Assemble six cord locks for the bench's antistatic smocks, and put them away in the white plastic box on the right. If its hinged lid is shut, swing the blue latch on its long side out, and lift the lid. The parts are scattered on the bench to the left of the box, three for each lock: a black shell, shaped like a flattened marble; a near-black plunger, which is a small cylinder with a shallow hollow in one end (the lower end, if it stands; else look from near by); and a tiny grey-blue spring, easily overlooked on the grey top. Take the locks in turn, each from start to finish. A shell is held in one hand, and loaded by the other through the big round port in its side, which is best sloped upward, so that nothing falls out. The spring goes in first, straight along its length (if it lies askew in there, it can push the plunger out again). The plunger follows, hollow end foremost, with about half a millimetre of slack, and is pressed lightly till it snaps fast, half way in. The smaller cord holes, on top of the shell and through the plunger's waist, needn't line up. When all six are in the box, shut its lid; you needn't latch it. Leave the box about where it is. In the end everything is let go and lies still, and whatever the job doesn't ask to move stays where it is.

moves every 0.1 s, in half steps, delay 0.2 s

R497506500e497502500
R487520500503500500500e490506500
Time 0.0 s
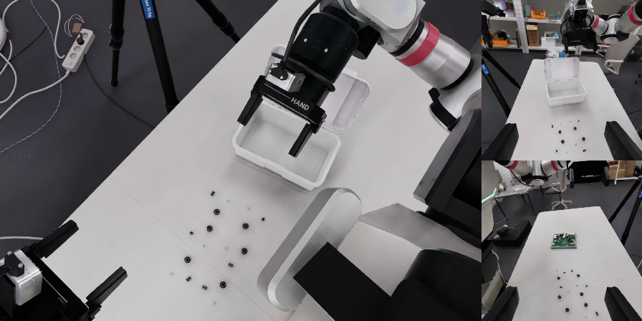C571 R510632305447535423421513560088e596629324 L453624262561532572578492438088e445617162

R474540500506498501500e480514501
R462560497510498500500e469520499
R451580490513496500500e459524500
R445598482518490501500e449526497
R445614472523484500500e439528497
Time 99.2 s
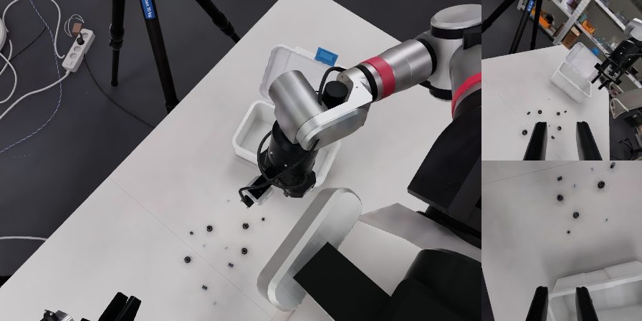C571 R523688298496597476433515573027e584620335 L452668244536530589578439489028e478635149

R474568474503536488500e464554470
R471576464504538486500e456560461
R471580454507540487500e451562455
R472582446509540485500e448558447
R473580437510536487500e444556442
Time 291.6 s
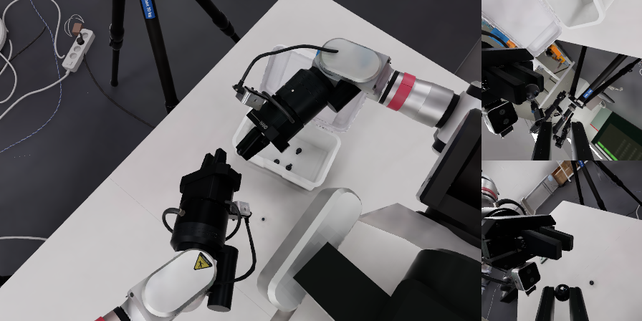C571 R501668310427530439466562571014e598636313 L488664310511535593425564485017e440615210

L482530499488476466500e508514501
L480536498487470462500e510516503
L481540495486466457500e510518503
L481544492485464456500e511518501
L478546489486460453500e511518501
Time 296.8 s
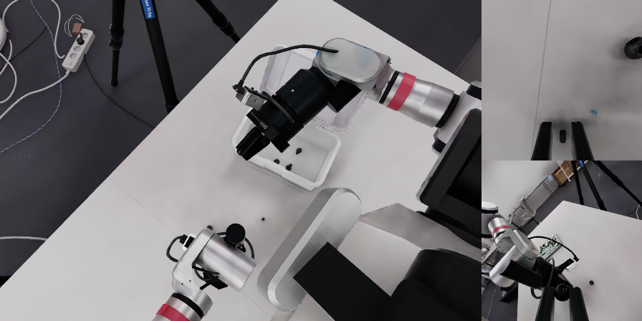C571 R501668310427530439466562571014e598636313 L492734260500600500545500589017e464641211

L502506499
L502504499
L500502500502502499489
L503502500502502499489
L500502500500500500495
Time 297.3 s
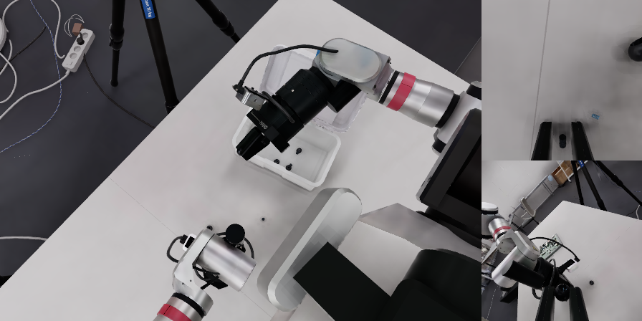C571 R501668310427530439466562571014e598636313 L492735260500600501545500589012e465641211

hold
hold
hold
L502500499500500500507
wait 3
L500488500500500500490
L500476500
L496478501
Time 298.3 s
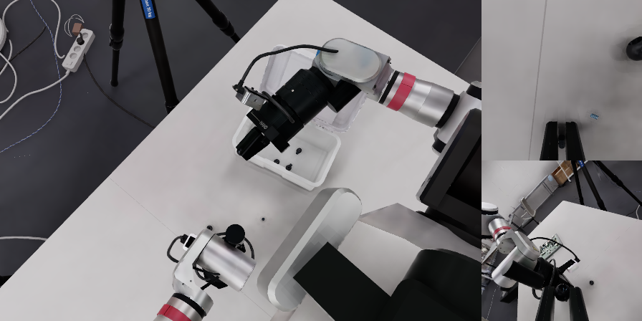C571 R501668310427530439466562571014e598636313 L492735260500600501545500589006e465641211

L494478505
L494472505
L495476507
L497490505
L497496502
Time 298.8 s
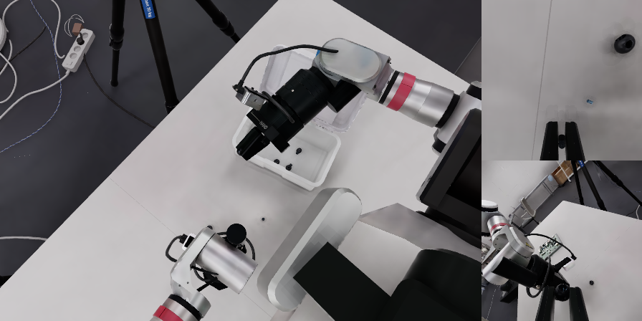C571 R501668310427530439466562571014e598636313 L492729260500600500546500589006e462640210

L497498502
L497498502
L497498502
L497498502
L497498502
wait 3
L499496511504502499495e498500497
L498484545522506498495e495500491
L496464588543512496495e489498480
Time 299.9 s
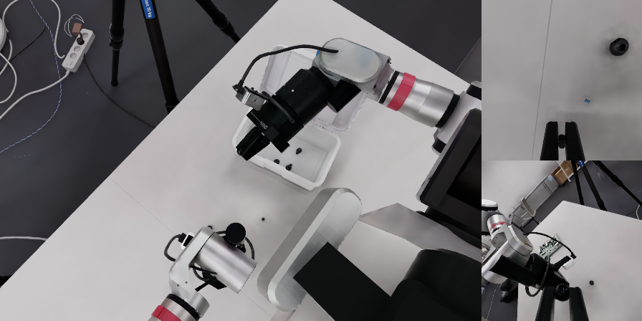C571 R501668310427530439466562571014e598636313 L492728261500600501546499589006e461640209

L495438619560516498495e486498473
L490404638572520501495e484496467
L488368640581526505495e480496462
L484340628584528510495e480494459
L488324604584528515495e483492460
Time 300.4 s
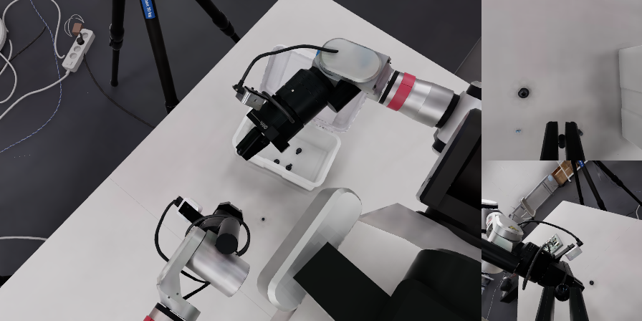C571 R501668310427530439466562571014e598636313 L490711289504587548557459571006e458639204

L491322576575526520495e484492464
L499340547563524521495e488494469
L500374526549518517495e491494476
L502426509529510510495e495496484
L501472502509504505495e498500494
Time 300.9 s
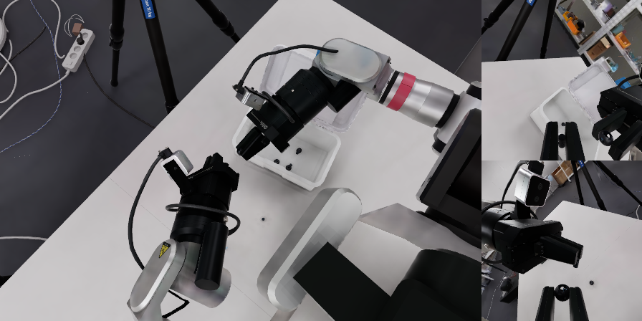C571 R501668310427530439466562571014e598636313 L488668311512540591577438517006e454637195

L502496499
hold
hold
hold
L511500507490504490495
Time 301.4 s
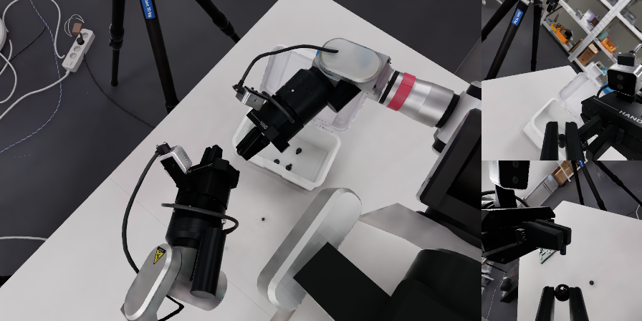C571 R501668310427530439466562571014e598636313 L488662311513533594579440510006e453636195

L521498514478510482495
L513494513486508488495
L510496510487506490495
L517502509479508483495
L513494513483508488495
L509500508488506492495
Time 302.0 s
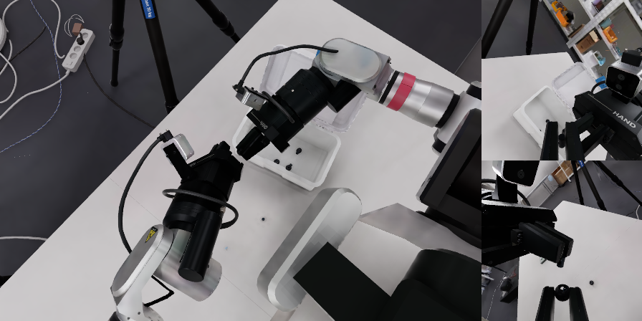C571 R501668310427530439466562571014e598636313 L493662313524544587571432515006e447628202

L514506504487506490495
L514508504486506488495
L514504504486506488495
L508506501492504493495
L504508499
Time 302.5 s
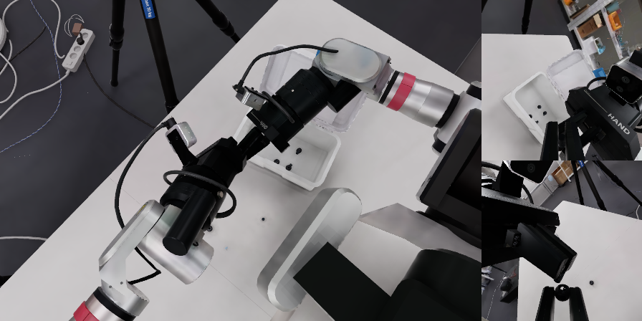C571 R501668310427530439466562571014e598636313 L496662315534552578564426520006e443619210

L506512495
L509510495
L508506497
L506506498
L504506499
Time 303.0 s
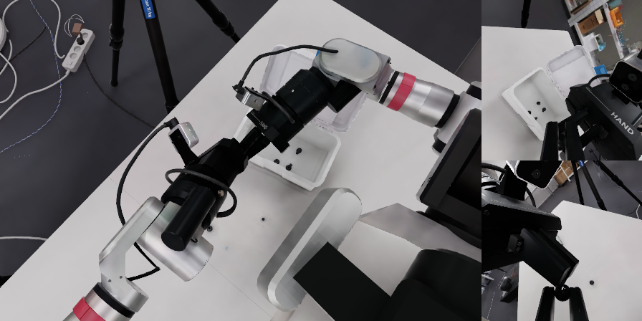C571 R501668310427530439466562571014e598636313 L497663315536552577564426521006e442618212

L504508502
L503508500
L503508500
L503506500501500502495
L502506503
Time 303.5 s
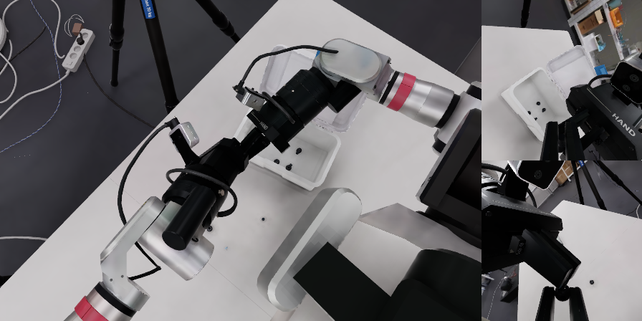C571 R501668310427530439466562571014e598636313 L497664315536552577563426521006e443619212

L501506502501498502495
L503504500504498505495
L503504498505496506495
L503504498507496505495
L503504498507496505495
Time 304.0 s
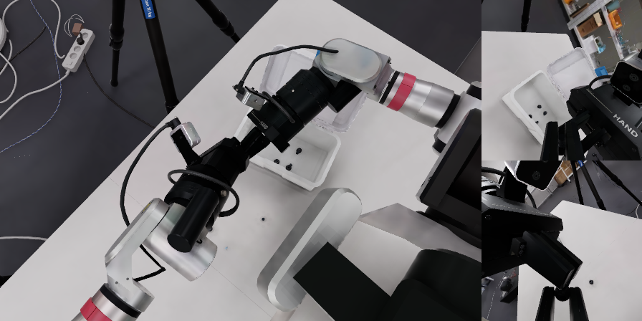C571 R501668310427530439466562571014e598636313 L497664316533551580566427519006e444622211

L503504498508496507495
L503504498508496507495
L503504498507496505495
L505504496507496505495
L503504495507496505495
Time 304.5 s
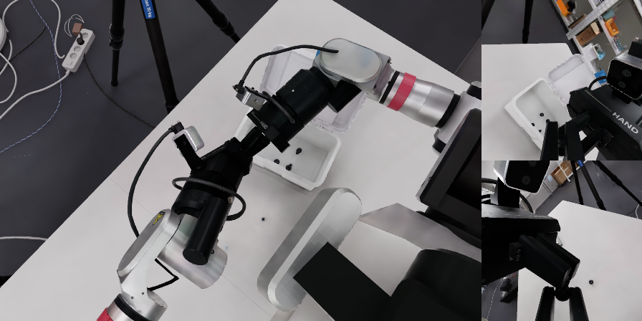C571 R501668310427531439466562571014e598636313 L497664316527546584570430516006e448628207

L503504495507498505495
L505504496505498506495
L503504498505496506495
L503502498507496505495
L505502496507496505495
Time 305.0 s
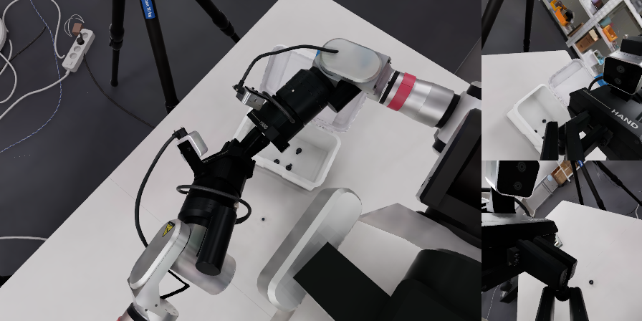C571 R501668310427530439466562571014e598636313 L498664315522542588573433513006e452633204

L505502496508498507495
L503504498508498507495
L503502498505498503495
L502502499502498503495
L502500499504498505495
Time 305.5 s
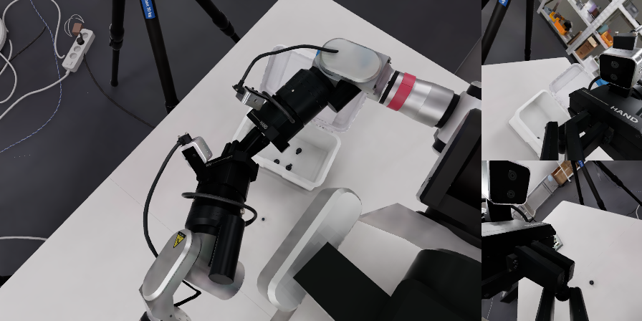C571 R501668310427530439466562571014e598636313 L498664314517537591576437511006e456638200

L502500499504498505495
L503502498505498503495
L503502498505498503495
L503502498502498503495
L502500499502498503495
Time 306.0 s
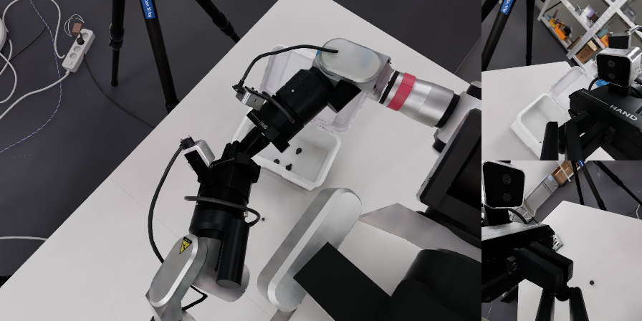C571 R501668310427530439466562571014e598636313 L498664314514533593579439510006e459640199

L502502499
L503504500
hold
hold
hold
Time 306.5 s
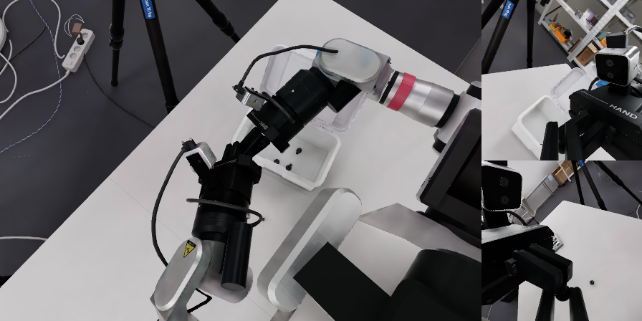C571 R501668310427530439466562571014e598636313 L498664314513532594580440510006e461642198

hold
L500502500500500500514
L500502500500500500514
L500500500500500500510
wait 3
L495494504
L491488505
L488484507
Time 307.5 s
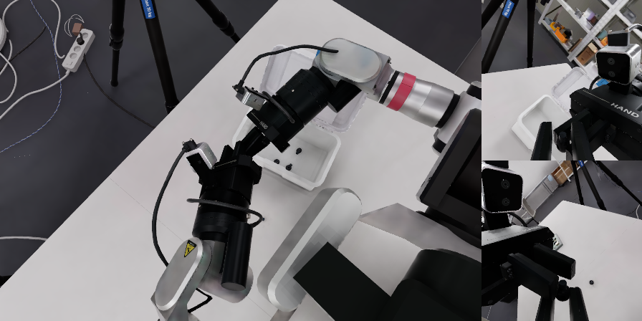C571 R501668310427530439466562571014e598636313 L498664314513533594579440510018e461641198

L485486507
L484490502
L482494496
L482494496
L483494498
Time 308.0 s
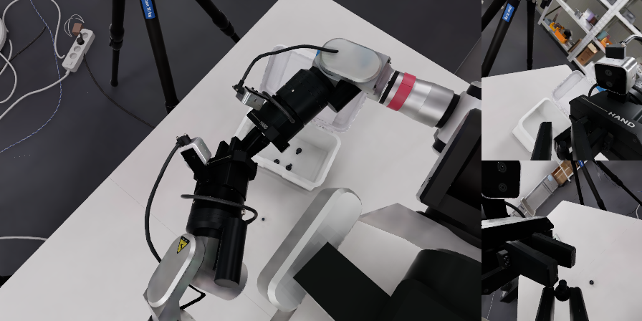C571 R501668310427530439466562571014e598636313 L495661315513533594580440510018e458639199

L489496499
L489498496
L491500495
L489500493
L491500495
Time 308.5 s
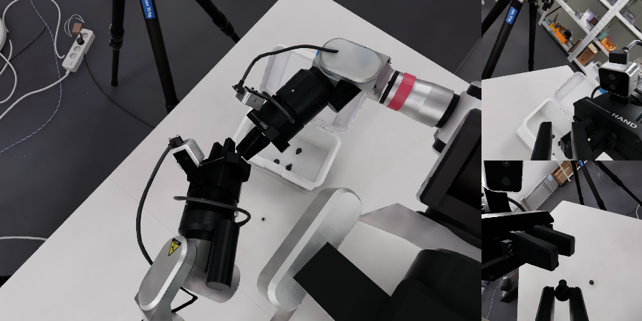C571 R501668310427530439466562571014e598636313 L493661314513533594580440510018e456638198

L491502495
L491502495
L489502493
L489502493
L491502495
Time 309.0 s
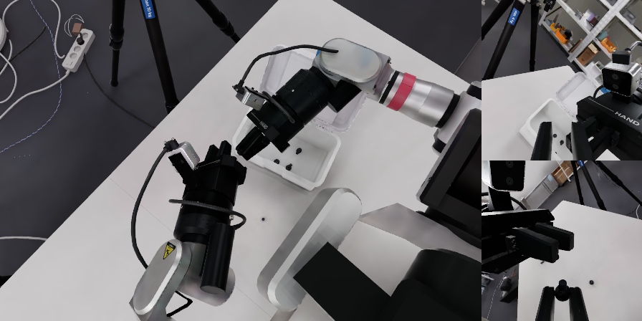C571 R501668310427530439466562571014e598636313 L491661313513532594580441509018e455637196

L491502495
L491502495
L489502493
L492500493
L495500497
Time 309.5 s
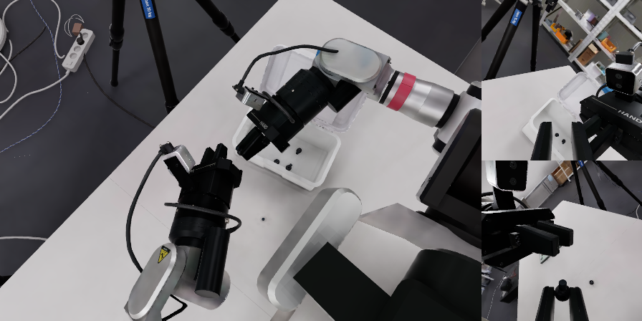C571 R501668310427530439466562571014e598636313 L489662312513532594580441510018e454637194

hold
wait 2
L496510501496498495500e500500503
L491540505486492488500e503502513
L483580508470482478500e507504528
L482614506456474471500e512504544
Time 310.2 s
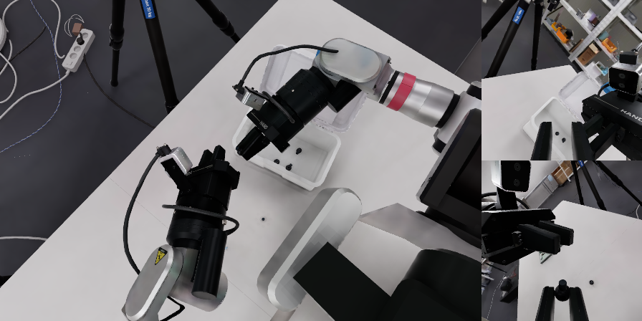C571 R501668310427530439466562571014e598636313 L488664311513535593578438512018e454637195

L482638496447466465500e514504553
L485650481440460463500e517502560
L487652464434454465500e521500565
L490642449431450468500e526496569
L495624435433448474500e528494567
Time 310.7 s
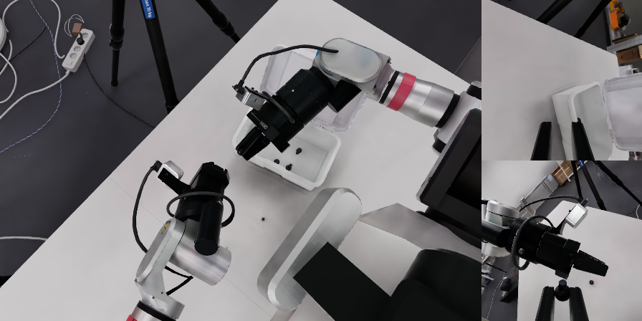C571 R501668310427530439466562571014e598636313 L483697308503571571546436562018e457637206

L497602426435448480500e528490564
L499578424440450486500e529490559
L499552432449456490500e527488553
L502532442457462494500e524488543
L499518457469472499500e520492532
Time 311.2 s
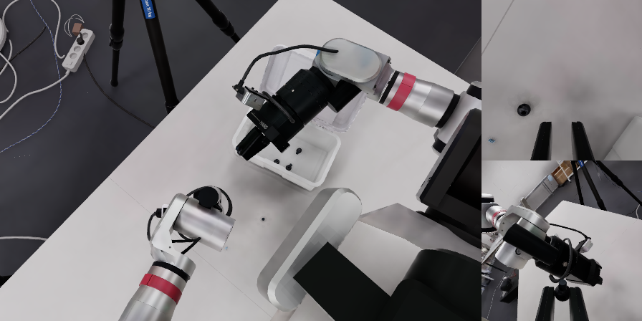C571 R501668310427530439466562571014e598636313 L482726288500599516492485598018e464636222

L501508476483484501500e512494518
L501502492493494501500e503496508
hold
hold
hold
